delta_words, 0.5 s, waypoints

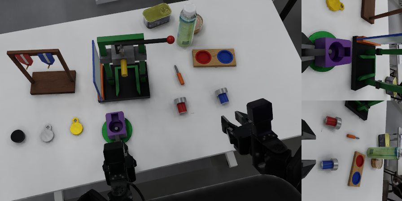R 226 783 277, -25 64 73, 94 0 33, 35. L -95 862 218, -13 58 81, 99 0 16, 12. Camera 900, 0 92 39, 100 0 0

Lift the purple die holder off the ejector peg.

R right 0 open 1 L right 5 up 27 away 4 tipaway 0 close 12
